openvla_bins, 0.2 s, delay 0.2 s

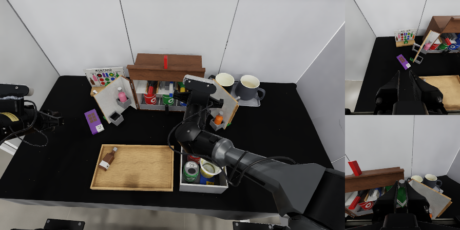R 90 -98 558, 20 -71 68, 98 20 -8, 15. L -341 2 500, 3 -15 99, 100 4 -3, 22. Camera 638, 0 -57 -82

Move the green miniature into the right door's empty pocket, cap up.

136 128 133 129 129 126 26 128 128 128 128 128 128 60
